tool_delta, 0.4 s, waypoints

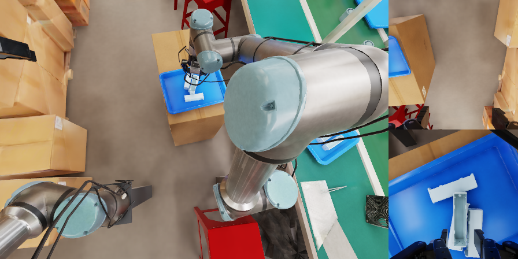R 46 723 492, -1 100 0, -99 -1 16, 41. L -394 340 264, -5 87 48, -100 0 -8, 88. Camera 764, 5 96 28, 100 -6 0

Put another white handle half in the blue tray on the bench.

R500501558500500500499
